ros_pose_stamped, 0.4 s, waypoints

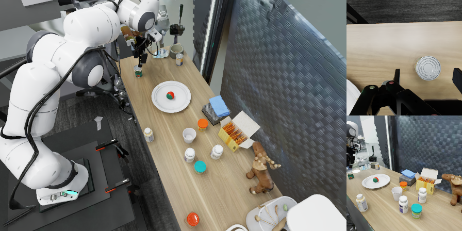R 470 465 112, -35 -4 -94, -2 100 -3, 77. Camera 355 -364 873, 19 48 -85, 93 -37 0
pose: {position: {x: 0.4701, y: 0.4646, z: 0.1124}, orientation: {x: 0.004, y: -0.984, z: 0.018, w: 0.178}}
gripper: {position: 0.0768}

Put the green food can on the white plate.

pose: {position: {x: 0.4660, y: 0.4775, z: 0.0529}, orientation: {x: 0.003, y: -0.983, z: -0.002, w: 0.186}}
gripper: {position: 0.0762}
